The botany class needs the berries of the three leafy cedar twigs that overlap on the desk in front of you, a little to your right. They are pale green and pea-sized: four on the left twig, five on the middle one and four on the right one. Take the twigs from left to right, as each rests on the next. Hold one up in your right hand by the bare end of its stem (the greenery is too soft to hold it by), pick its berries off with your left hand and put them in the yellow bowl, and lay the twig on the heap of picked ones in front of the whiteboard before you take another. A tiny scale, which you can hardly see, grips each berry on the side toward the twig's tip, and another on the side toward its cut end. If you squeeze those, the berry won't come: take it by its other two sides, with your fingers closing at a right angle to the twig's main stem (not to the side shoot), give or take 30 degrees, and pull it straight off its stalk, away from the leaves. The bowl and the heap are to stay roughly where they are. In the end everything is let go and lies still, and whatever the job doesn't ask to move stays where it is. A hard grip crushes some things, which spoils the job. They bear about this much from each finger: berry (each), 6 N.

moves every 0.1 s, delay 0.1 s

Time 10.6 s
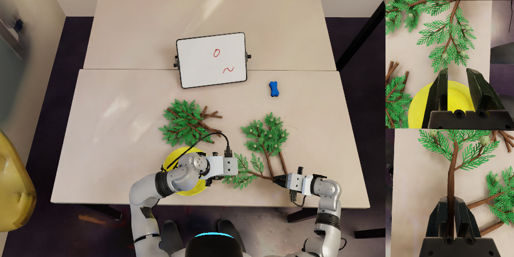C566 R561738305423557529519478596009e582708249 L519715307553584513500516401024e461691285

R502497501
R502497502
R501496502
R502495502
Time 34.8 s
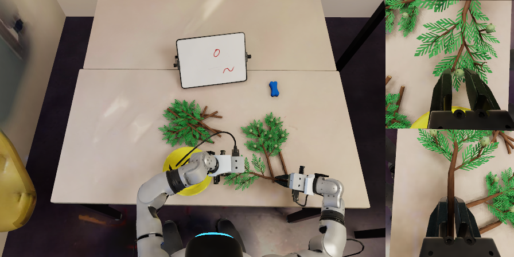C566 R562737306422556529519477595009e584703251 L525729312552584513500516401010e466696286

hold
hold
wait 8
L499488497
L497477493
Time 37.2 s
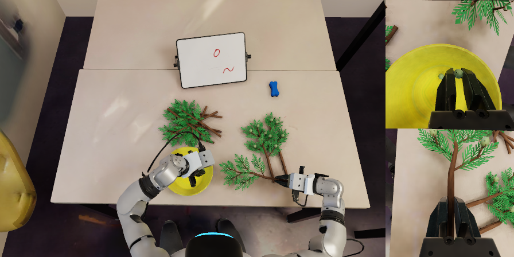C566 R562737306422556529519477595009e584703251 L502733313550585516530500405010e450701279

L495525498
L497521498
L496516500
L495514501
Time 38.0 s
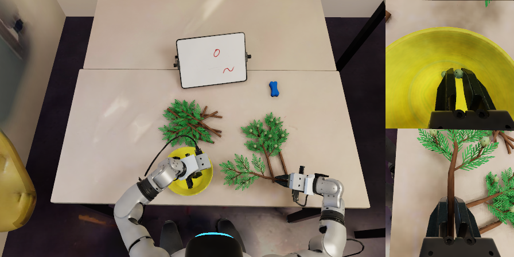C566 R562737306422556529519477595009e584703251 L500743313551585515530499405010e448704277

L497511499
L498508499
L499506498
L499505498
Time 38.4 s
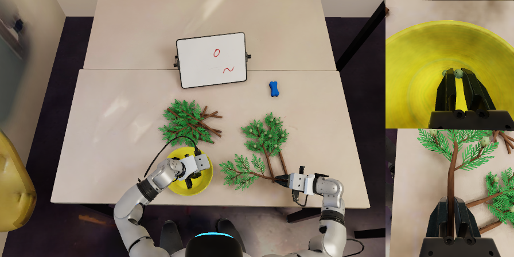C566 R562737306422556529519477595009e584703251 L499745313551585516530500405010e447705276

L499504498
L499504498
L499504498
L499503499
L500502499
hold
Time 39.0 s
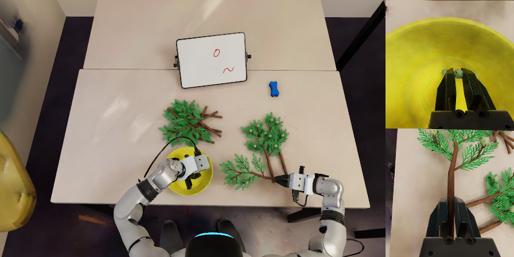C566 R562737306422556529519477595009e584703251 L499745313551585515530499405010e447705276

hold
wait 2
L500500500500500500512
L500500500500500500512
L500500500500500500507
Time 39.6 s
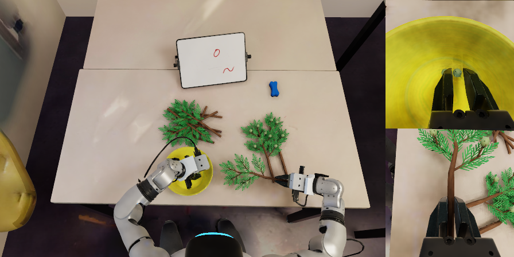C566 R562737306422556529519477595009e584703251 L499745313551585515530499405021e447705276

hold
hold
hold
L504491499502504501500
L507481498505509501500
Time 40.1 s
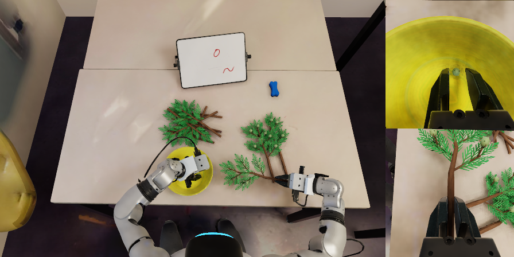C566 R562737306422556529519477595009e584703251 L499745313550585515530500404021e448704277

L512468497508514502500
L515462497510517502500
L526462493510518502500
L534465490509517502500
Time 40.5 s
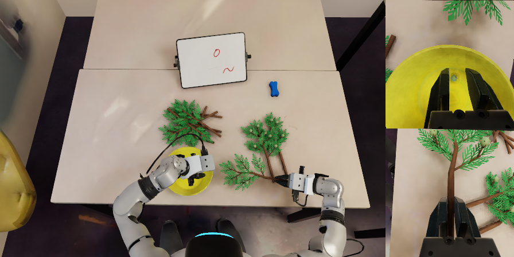C566 R562737306422556529519477595009e584703251 L505733312552584515511511401021e450699280

L539477487505511502500
L537489487502505502500
L535496488
L535497489
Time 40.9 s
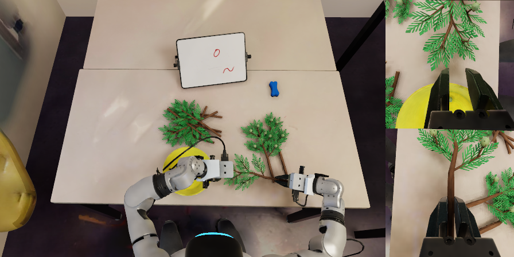C566 R562737306422556529519477595009e584703251 L520727306552584512499515401021e460696284

L536497491
L534498492
L520498497
L516502499
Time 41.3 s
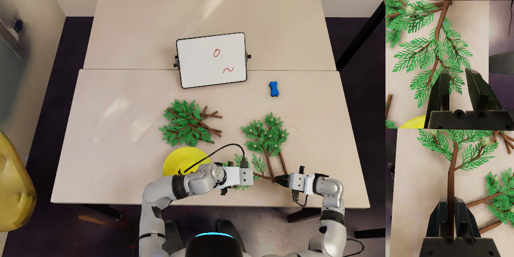C566 R562737306422556529519477595009e584703251 L532727302552584512498515401021e471697286

L516505500
L519507499
L514507502
L510505502
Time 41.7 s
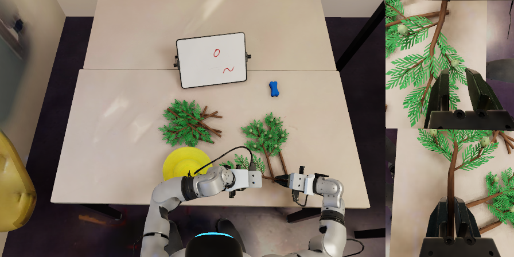C566 R562737306422556529519477595009e584703251 L538729300552584512499515401021e476699285

L505506503
L502507504
L502508503
L502508503
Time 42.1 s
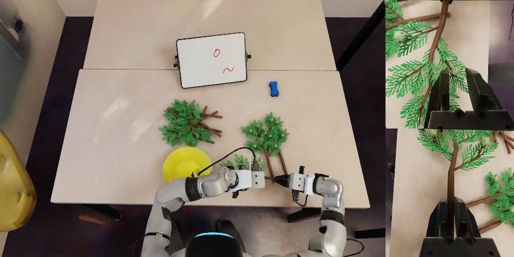C566 R562737306422556529519477595009e584703251 L539732301552584513500515401021e478699285

L502508503e498499500
L503508503e498499500
L503506499
L502502500
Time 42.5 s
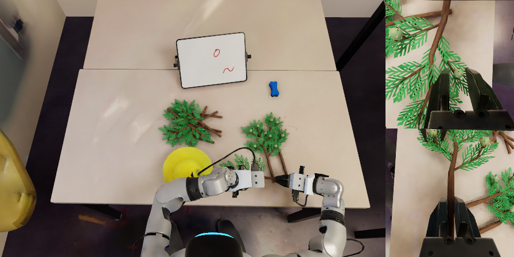C566 R562737306422556529519477595009e584703251 L540734302552584514500516401021e477700285

hold
hold
hold
L501498498501501499489
